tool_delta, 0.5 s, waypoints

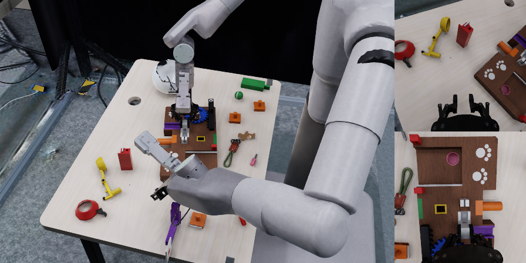R -40 921 918, -1 97 -24, -100 -1 1, 16. L -95 903 651, -37 80 47, 66 -14 74, 25. Camera 984, 0 72 69, 100 0 0

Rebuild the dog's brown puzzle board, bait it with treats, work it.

R501500505500500500497 L500500500500500500499
